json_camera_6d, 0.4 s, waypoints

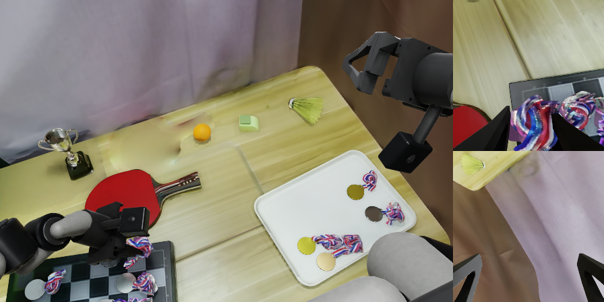R 198 -104 515, -34 -27 90, -90 -18 -40, 89. L -161 177 742, 62 39 68, 0 86 -50, 34. Camera 825, 0 -54 -84
{"right": {"position": [0.198, -0.104, 0.515], "rotation": [-0.270, 0.947, 0.176, -0.899, -0.183, -0.398], "gripper": 0.089}, "left": {"position": [-0.161, 0.177, 0.742], "rotation": [0.782, -0.316, -0.536, 0.003, 0.863, -0.505], "gripper": 0.034}}

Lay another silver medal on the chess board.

{"right": {"position": [0.198, -0.104, 0.515], "rotation": [-0.270, 0.947, 0.176, -0.899, -0.183, -0.398], "gripper": 0.089}, "left": {"position": [-0.230, 0.221, 0.757], "rotation": [0.791, -0.318, -0.523, 0.022, 0.869, -0.495], "gripper": 0.028}}
